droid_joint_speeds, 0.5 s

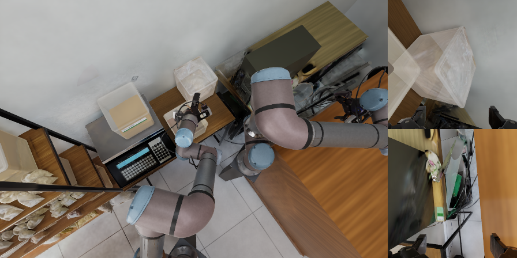R joints -53 -100 108 -82 -72 -209, -143 -684 378, 40 -9 -91, -82 41 -40, 88. L joints 22 -52 102 -200 -89 90, 423 -381 273, 33 -80 -50, 19 -46 86, 87. Camera 161 5 1268, 17 -23 -96, -80 -60 0

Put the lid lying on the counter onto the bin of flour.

[0.00, 0.00, 0.00, 0.00, 0.00, 0.00, 0.00, 0.00, -0.03, 0.04, -0.01, 0.00, 0.00, 0.00]
